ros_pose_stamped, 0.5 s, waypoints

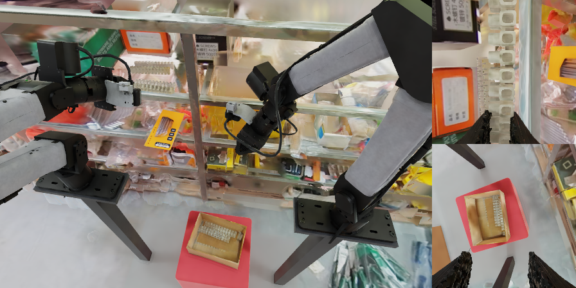R 178 -72 707, -6 41 -91, 93 -32 -21, 45. L 245 252 824, 80 -34 -49, -52 2 -85, 16. Camera -243 -64 1243, 61 10 -78, 16 -99 0
right_pose: {position: {x: 0.1781, y: -0.0723, z: 0.7067}, orientation: {x: -0.806, y: -0.551, z: -0.095, w: 0.192}}
right_gripper: {position: 0.0453}
left_pose: {position: {x: 0.2448, y: 0.2515, z: 0.8238}, orientation: {x: -0.542, y: 0.672, z: -0.446, w: 0.236}}
left_gripper: {position: 0.0161}

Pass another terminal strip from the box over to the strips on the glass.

right_pose: {position: {x: 0.2008, y: -0.0510, z: 0.6910}, orientation: {x: -0.759, y: -0.612, z: -0.198, w: 0.101}}
right_gripper: {position: 0.0455}
left_pose: {position: {x: 0.2650, y: 0.2926, z: 0.8212}, orientation: {x: -0.557, y: 0.636, z: -0.449, w: 0.288}}
left_gripper: {position: 0.0000}
